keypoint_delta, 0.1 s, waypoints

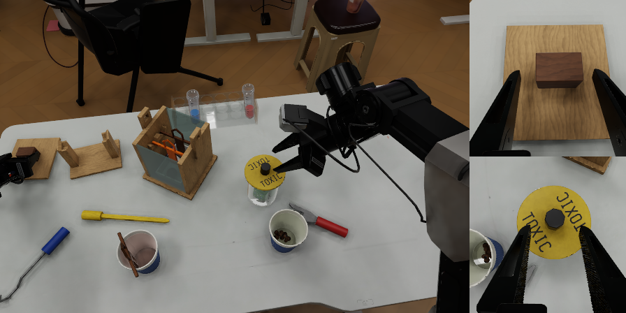R 88 530 341, -71 70 2, 3 0 100, 41. L -522 644 423, -4 54 84, 100 0 5, 62. Camera 688, 0 84 55, 100 0 0

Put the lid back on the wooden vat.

R501500500499499495500500504 L500516514438500495561500502
